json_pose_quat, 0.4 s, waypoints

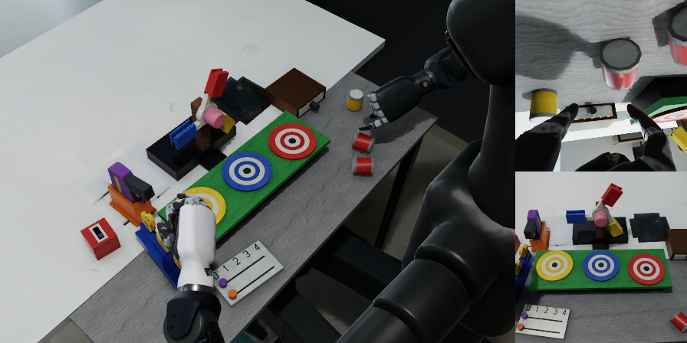R 389 -273 64, 65 21 -73, -16 98 13, 51, tips 12 89 171, 12 155 187, -2 93 119, -22 96 123, -41 100 123. L 430 284 223, 88 -8 -48, 15 -90 41, 50, tips 31 97 166, 32 168 174, 30 105 106, 50 108 102, 68 113 99. Camera -67 579 1036, 43 -45 -78, -72 -70 0
{"right": {"position": [0.389, -0.273, 0.064], "rotation": [0.353, -0.054, 0.930, 0.092], "gripper": 0.051, "thumb": [0.012, 0.089, 0.171], "index": [0.012, 0.155, 0.187], "middle": [-0.002, 0.093, 0.119], "ring": [-0.022, 0.096, 0.123], "little": [-0.041, 0.100, 0.123]}, "left": {"position": [0.430, 0.284, 0.223], "rotation": [0.145, 0.842, 0.171, 0.491], "gripper": 0.050, "thumb": [0.031, 0.097, 0.166], "index": [0.032, 0.168, 0.174], "middle": [0.030, 0.105, 0.106], "ring": [0.050, 0.108, 0.102], "little": [0.068, 0.113, 0.099]}}

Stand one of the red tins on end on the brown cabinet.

{"right": {"position": [0.372, -0.259, 0.053], "rotation": [0.412, -0.146, 0.893, 0.102], "gripper": 0.058}, "left": {"gripper": 0.056, "thumb": [0.031, 0.098, 0.166]}}
